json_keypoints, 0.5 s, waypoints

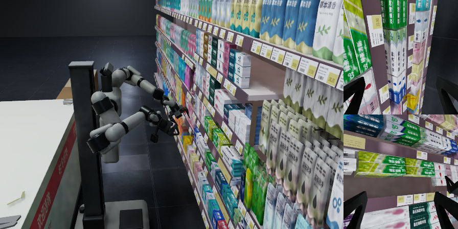R 380 -134 729, 63 45 -63, -53 84 7, 83. L 494 223 646, 52 1 -86, -86 0 -52, 90. Camera 172 -1780 1429, 11 93 -34, 99 -12 0
{"right": {"points": [304.0, -188.8, 804.4, 407.4, -178.0, 725.3, 352.5, -90.9, 732.8]}, "left": {"points": [431.4, 221.7, 748.5, 446.7, 222.7, 617.4, 540.3, 223.2, 674.2]}}

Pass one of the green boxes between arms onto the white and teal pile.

{"right": {"points": [351.9, -142.8, 694.2, 459.4, -89.0, 643.1, 378.1, -25.5, 643.2]}, "left": {"points": [494.2, 247.2, 698.6, 551.7, 247.7, 580.0, 621.4, 247.5, 664.0]}}
